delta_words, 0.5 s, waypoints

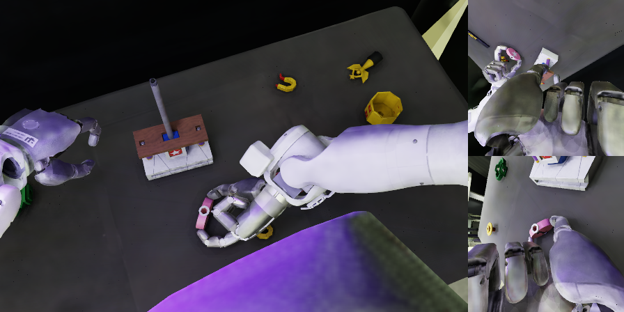R -50 759 200, -83 51 23, 27 -1 96, 57, tips -36 -62 204, -33 -130 202, -14 -76 99, 6 -79 90, 22 -88 79. L -237 644 270, 17 98 14, 3 -15 99, 24, tips -43 80 195, -40 110 195, -18 73 100, 1 74 93, 22 80 85. Camera 789, 0 93 38, 100 0 0

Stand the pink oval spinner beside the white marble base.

R left 1 down 1 tipaway 0 open 8 L open 2t500500500i500499500r500500500
